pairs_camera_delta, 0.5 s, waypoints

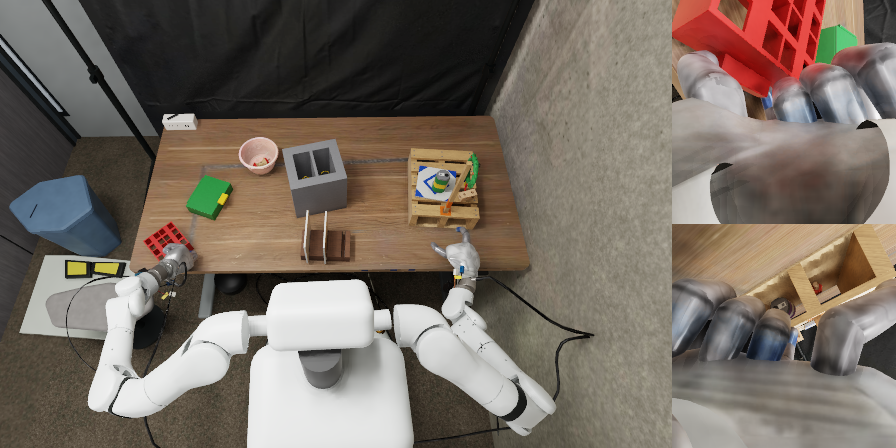R 382 58 1388, -47 -37 80, -86 39 -32, 95, tips -57 -118 216, -67 -232 217, -19 -163 137, 1 -167 131, 22 -172 125. L -564 123 1434, -51 -19 84, 73 -61 30, 54, tips -47 132 216, -49 207 218, -11 152 136, 10 155 132, 31 158 127. Camera 1350, -1 -46 -89

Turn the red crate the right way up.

R: position x=+0 y=+0 z=+0 rotation rx=-0.1 ry=+0.0 rz=+0.1 thumb thumb_x=+0 thumb_y=+0 thumb_z=+0 index index_x=+0 index_y=+0 index_z=+0 ring ring_x=+0 ring_y=+0 ring_z=+0 | L: position x=-1 y=-19 z=-33 rotation rx=+0.2 ry=-0.1 rz=+0.2 grip=-44
